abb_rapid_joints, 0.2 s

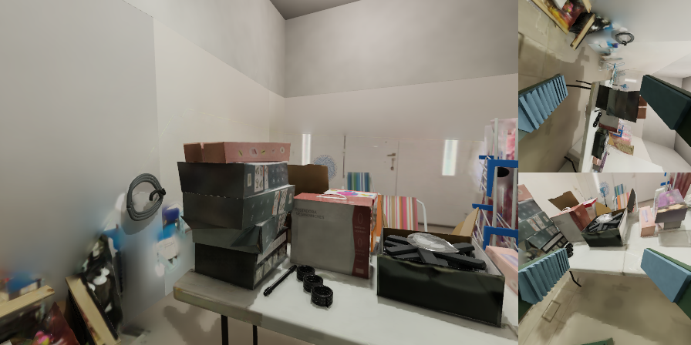R joints 137 20 -58 -134 110 85 72, 344 -475 251, 93 -2 -37, -14 -94 -30, 86. L joints -80 7 -14 -138 71 -105 31, 336 477 264, 94 1 -35, 35 2 94, 86. Torso joints 348. Base. Head 0 6. Camera 114 -2 424, 99 1 -10, 1 -100 0
T_ROB_R: MoveAbsJ [137.0,20.0,-57.6,-134.4,109.6,84.7,71.7], vmax, fine, tool0;
T_ROB_R: g_MoveTo 85.8;
T_ROB_L: MoveAbsJ [-79.7,6.8,-13.8,-137.9,71.4,-105.2,31.4], vmax, fine, tool0;
T_ROB_L: g_MoveTo 85.7;
Set_torso [347.6];
Set_base [0.0,0.0,0.0];
Set_head [0.0,6.0];

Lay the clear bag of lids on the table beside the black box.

Set_base [9.6,0.7,1.2];
